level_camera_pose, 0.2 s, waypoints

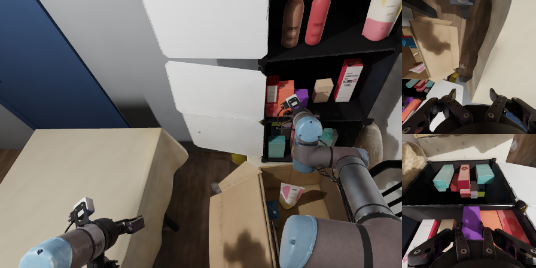R 259 861 698, 14 61 78, -98 0 18, 44. L -362 664 212, -2 86 51, -100 1 -5, 88. Camera 1254, -16 79 59, 98 20 0
R565715425514561578402500518044 L410666303498586551400501495088

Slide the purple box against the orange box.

R565715425514561578402500518058
